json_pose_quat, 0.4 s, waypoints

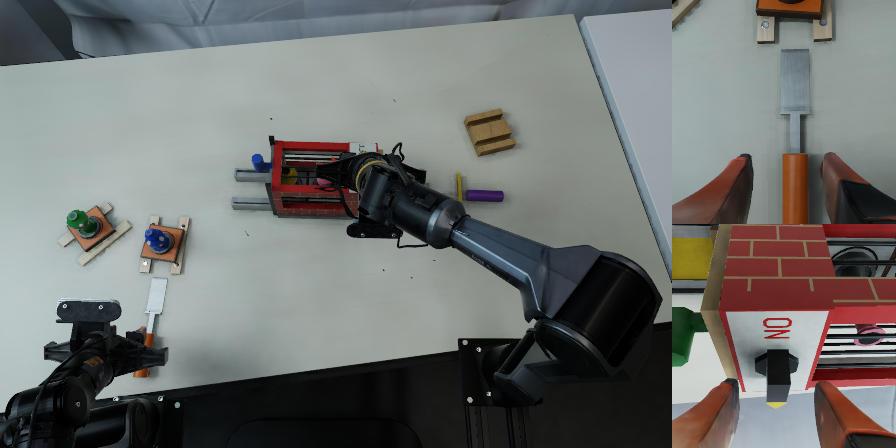R 342 -112 155, 57 -3 -82, 16 99 7, 36. L 133 291 99, 46 -4 -89, -18 -98 -5, 35. Camera 6 -2 869, 32 -7 -94, -14 -99 2
{"right": {"position": [0.342, -0.112, 0.155], "rotation": [0.301, 0.085, 0.950, 0.009], "gripper": 0.036}, "left": {"position": [0.133, 0.291, 0.099], "rotation": [0.003, -0.966, 0.095, -0.239], "gripper": 0.035}}

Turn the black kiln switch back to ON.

{"right": {"position": [0.351, -0.115, 0.146], "rotation": [0.301, 0.088, 0.950, 0.009]}, "left": {"position": [0.133, 0.291, 0.098], "rotation": [0.004, -0.966, 0.095, -0.239]}}
